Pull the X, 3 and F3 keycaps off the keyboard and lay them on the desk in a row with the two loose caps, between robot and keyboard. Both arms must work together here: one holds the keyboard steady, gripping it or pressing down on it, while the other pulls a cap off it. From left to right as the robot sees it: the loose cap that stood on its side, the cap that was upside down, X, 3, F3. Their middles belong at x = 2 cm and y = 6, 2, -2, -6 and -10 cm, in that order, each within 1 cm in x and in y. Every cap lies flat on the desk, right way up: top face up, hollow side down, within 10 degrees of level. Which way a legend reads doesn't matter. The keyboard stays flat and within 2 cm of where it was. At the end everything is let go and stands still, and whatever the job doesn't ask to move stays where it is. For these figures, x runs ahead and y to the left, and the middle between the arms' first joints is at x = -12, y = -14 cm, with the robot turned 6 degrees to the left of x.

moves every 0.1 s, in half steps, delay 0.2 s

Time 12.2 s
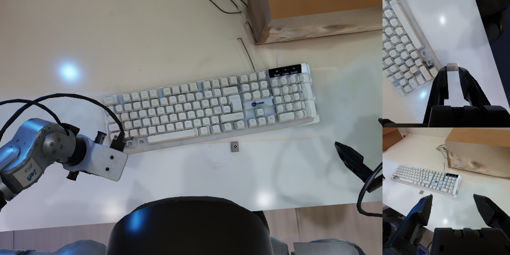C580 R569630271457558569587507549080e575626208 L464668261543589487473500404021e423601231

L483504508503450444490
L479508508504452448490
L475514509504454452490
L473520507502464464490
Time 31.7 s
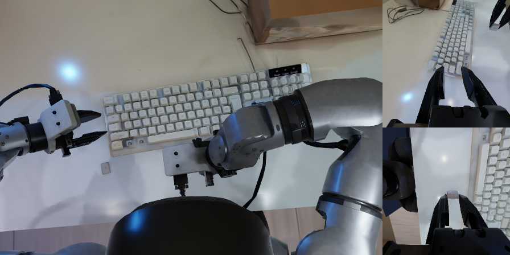C580 R505660263475596491484505599021e553599274 L462661283575558532540499408032e423604230

R366502508504518571490e487608470
R392510511507514557504e486598464
R414512516509512545500
R433518518510510537490
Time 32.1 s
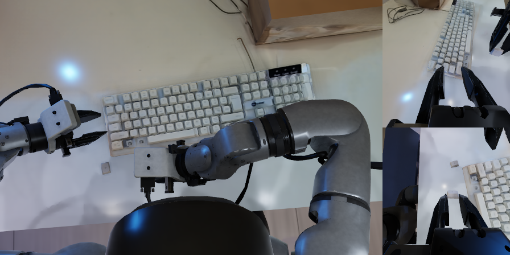C580 R482661260437577491494506600021e551614272 L462661283575558532540499408032e423604230

R447532508506508533490
R465526504505504523504
R479516504506500515500
R488508501505498509500
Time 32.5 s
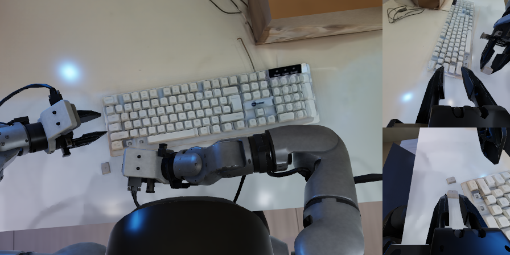C580 R469668261419559499501503600021e549628265 L462661283575558532540499408032e423604230

R491506495502498504490
R493506495
R493506493500498504504
R493502493
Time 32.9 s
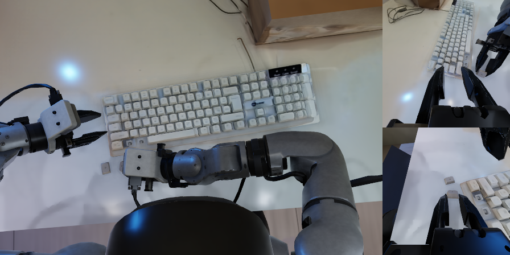C580 R468670262417556501502501600021e548630263 L462661283575558532540499408032e423604230

R497502494
R499502494502498500490
R499502492
R499502492500498500504
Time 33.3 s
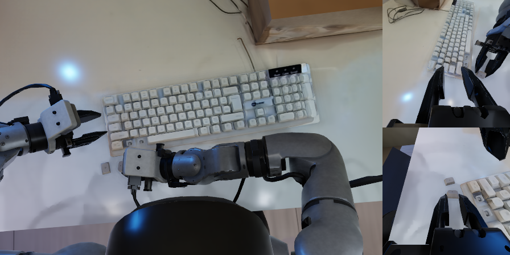C580 R468671262416555501502502600021e548630263 L462661283575558532540499408032e423604230

R499502494
R499502494
R501502494500498498490
R500502496
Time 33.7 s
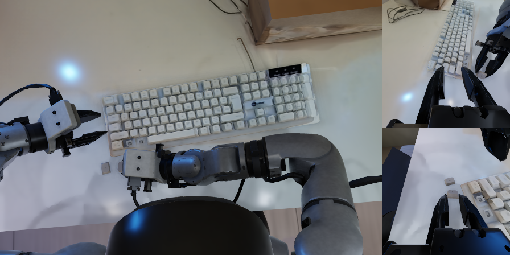C580 R467671262416554501501501600021e548631263 L462661283575558532540499408032e423604230

R500502498500500498504
hold
hold
R502500500500500500490
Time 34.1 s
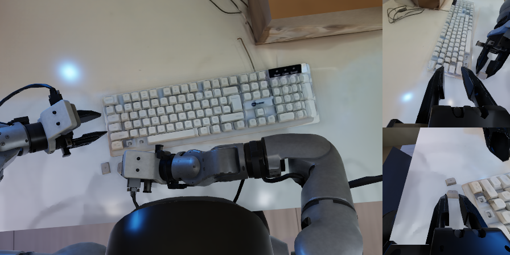C580 R467671261416554500501501600021e547631263 L462661283575558532540499408032e423604230

hold
R500500500500500500514 L508510499502500496468
R500500500500500500512 L514520500503500492468
R500498502500500502508 L514526500505500493482
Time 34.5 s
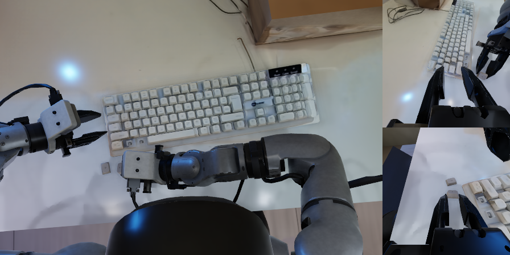C580 R467671261416555500501501600023e547631262 L462661283575558532540499408025e423604230

R500498504 L508526501503500494500
R500486504 L504524500
R499474506 L502524500
R504462515501496492500 L500522498
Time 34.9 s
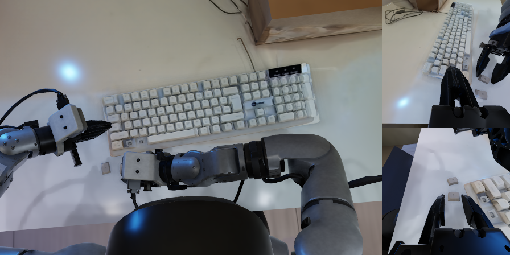C580 R467671260416555499500502600032e547631262 L465664282578553533540498408000e423608231

R505452523500492486500 L500522498
R523448547497484473500 L500522498
R538450567496482465500 L500524498
R543466578496482463485 L500524498
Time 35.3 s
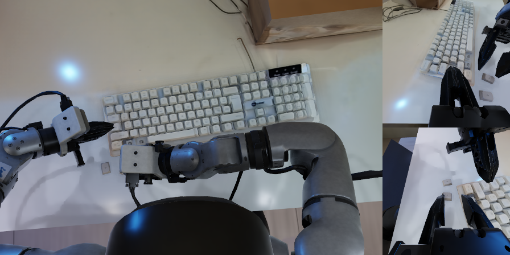C580 R469667264420560499498498600032e547626266 L465668283578553533540498408000e424611232

R541486577498484466485 L500522498
R527500558499488474492e480466514 L498520496
R518504538503492478500e477482507 L497518494
R505500523503496488500 L497518492494498503500
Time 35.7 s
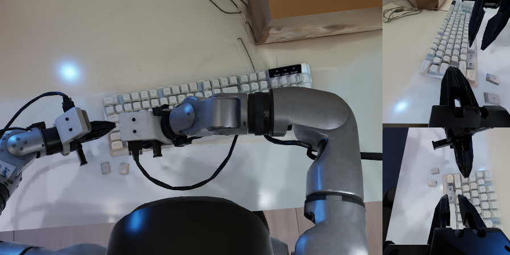C580 R476661276438577488484503599018e545611274 L466670284580550534539500408000e424614233

R496490518 L497520492493498505500
R492486515 L497518492494498503500
R490486513 L497518492494498503500
R490486513 L497518492494498503500
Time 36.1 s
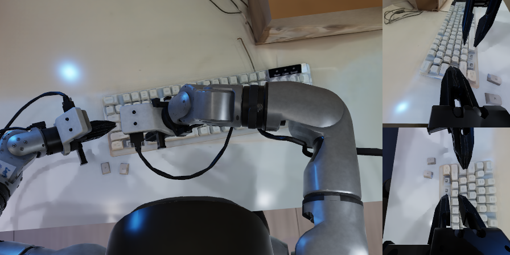C580 R479663279446583486481505598018e543610275 L466670284580550534539501408000e424614233

R491486511 L497518492494498503500
R491488507 L497518492494500503500
R493492505 L497516492494500503500
R496496503 L497516492494500503500
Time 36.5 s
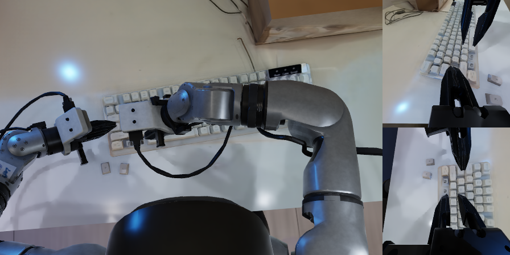C580 R478662280445582486481504598018e543610275 L466670284580550535539501408000e424614233

L497516492492498503500
L497516492492498503500
L497516492492498503500
L495516491494498503500
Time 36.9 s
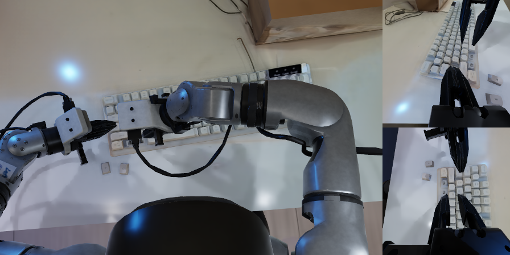C580 R477661280444582487481503598018e543609275 L466670284580549534539501408000e424614233

R500504500 L495516491494498503500
R500508500 L495516491494498503500
R502510500 L495516489492498503500
R504514498 L495516489492498503500
R504514498 L495516491492498503500
R504514498 L497516490492498503500
R504516498 L495516489494498503500
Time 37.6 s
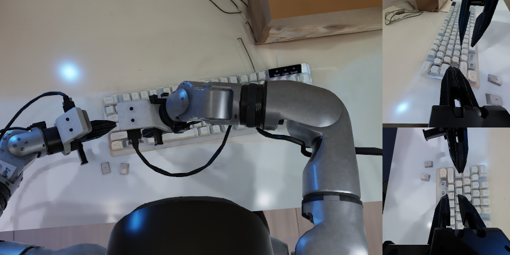C580 R477662281444582487481502598018e542610275 L466670284580549534539501408000e424614233

R504516497 L497516492494498503500
R502516496 L497516492494500503500
R502514498 L495516489492500503500
R504512498 L495516489492500503500
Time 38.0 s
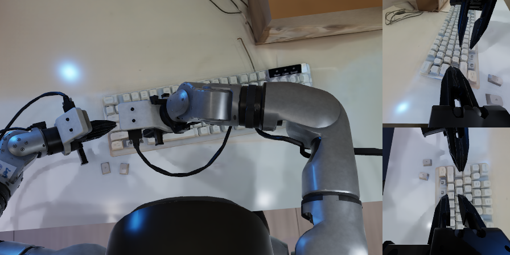C580 R477664281444582487481502598018e542611274 L466670284580549535539501408000e424614233

R504508498 L497516490492500503500
R504506497 L495516491492500503500
R504506497 L495516491492498503500
R504506497 L495516491494498503500
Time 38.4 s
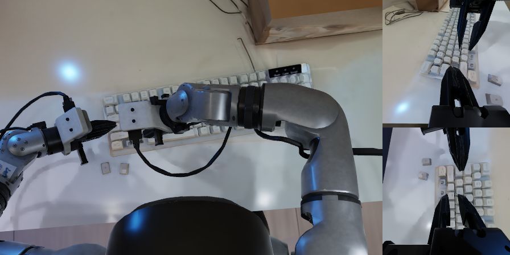C580 R477665281443582488481502598018e542611274 L466670284580550534539501408000e424614233

R504504497 L495516489494498503500
R502502498 L495516489494498503500
L495516489492498503500
L495516489492498503500
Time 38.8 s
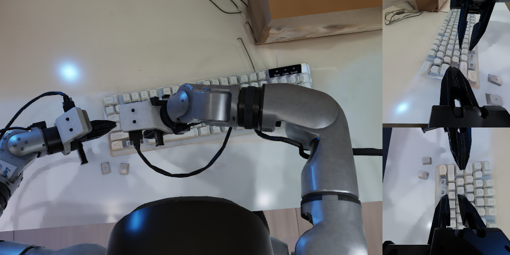C580 R477665280444582487481503598018e542612274 L466670284580549534539501408000e424614233

L497516490492498503500
L495516489492498503500
L495516489492498503500
L495516489494500503500
R500504498 L495516489494500503500
R502508498 L495516489492500503500
R502510496 L495516489492498503500
R503512494 L495516489492498503500
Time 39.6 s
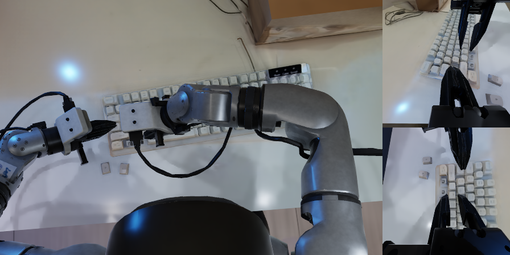C580 R477665280444582487481503598018e542612274 L466670284580549535539501408000e424614233

R500510496 L495516489492498503500
R503512494 L495516489492498503500
R502512496 L495516489492500503500
R502510496 L495516489492500503500
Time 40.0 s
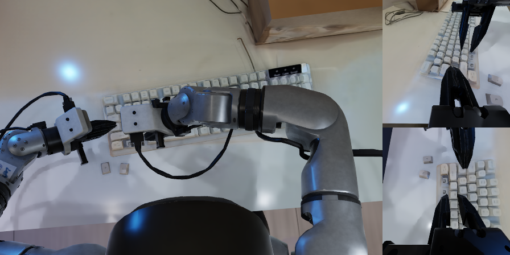C580 R477666279444581487481503598018e542612274 L466670284580549535539501408000e424614233

R502510496 L495516491492498503500
R502510496 L495516489494498503500
R502510496498500498482 L495516489494498503500
R502510496498500498482 L495516489494498503500
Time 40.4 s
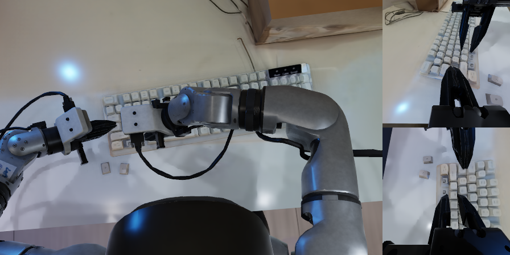C580 R477666279443581487481503598018e543613274 L466670284580549534539501408000e424614233

R503510492498500498488 L495516489491500505500
R505510495498500498488 L495516489491500505500
R505510495498500498488 L495516489492500503500
R502504496 L495516489492500503500
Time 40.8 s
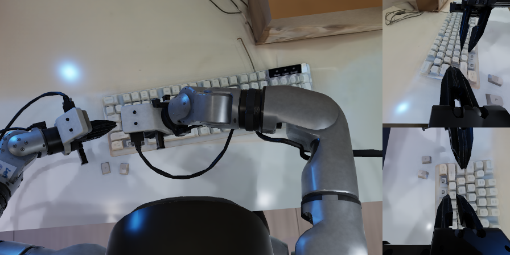C580 R477666280443581488482502598012e543613274 L466670284580549535539502408000e424614233

R502496502 L495516489494498503500
R502492502 L495516489494498503500
R502486502 L495516489494498503500
R502476502 L495516489492500503500
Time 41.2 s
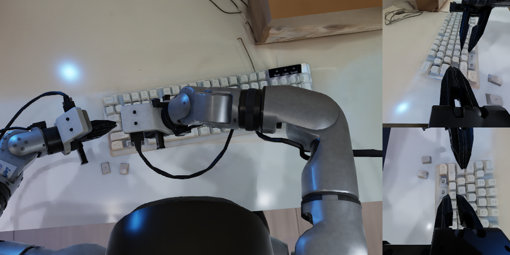C580 R477666280443581488482502598012e543612274 L466670284580549535539501408000e424614233

R502466504 L495516489492500503500
R502468504 L495516489492500503500
R496476502 L495516489492500503500
R494484501 L495516489492498503500
